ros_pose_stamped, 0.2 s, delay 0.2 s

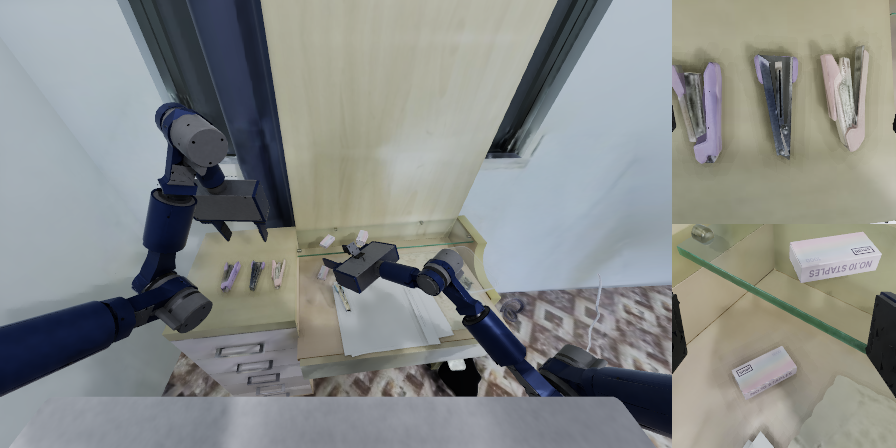R 570 -5 129, 64 59 -49, 68 -74 -1, 71. L 534 225 252, 24 -1 -97, -2 -100 0, 86. Base. Camera 117 0 657, 75 0 -66, 0 -100 0
right_pose: {position: {x: 0.5704, y: -0.0051, z: 0.1294}, orientation: {x: -0.805, y: -0.311, z: -0.470, w: 0.186}}
right_gripper: {position: 0.0714}
left_pose: {position: {x: 0.5337, y: 0.2247, z: 0.2524}, orientation: {x: 0.993, y: -0.012, z: 0.120, w: 0.002}}
left_gripper: {position: 0.0860}
base: {forward: 0.0000, left: 0.0000, turn_left: 0.000}

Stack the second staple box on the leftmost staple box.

right_pose: {position: {x: 0.5626, y: -0.0003, z: 0.0569}, orientation: {x: -0.805, y: -0.341, z: -0.448, w: 0.189}}
right_gripper: {position: 0.0719}
left_pose: {position: {x: 0.5336, y: 0.2247, z: 0.2524}, orientation: {x: 0.993, y: -0.012, z: 0.120, w: 0.001}}
base: {forward: 0.0000, left: 0.0000, turn_left: -0.002}
